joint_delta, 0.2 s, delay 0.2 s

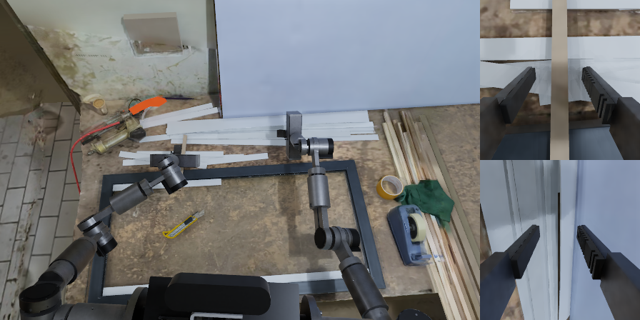R joints 155 -104 -75 -33 -19 53 -91, 731 -186 73, 68 5 -73, 72 7 69, 36. L joints -128 -86 148 -81 -9 83 -58, 596 218 29, 49 2 -87, 4 -100 0, 44. Camera -10 -31 1221, 46 2 -89, 5 -100 0

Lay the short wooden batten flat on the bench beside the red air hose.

R500500500500500500500501 L501499501503502497499491
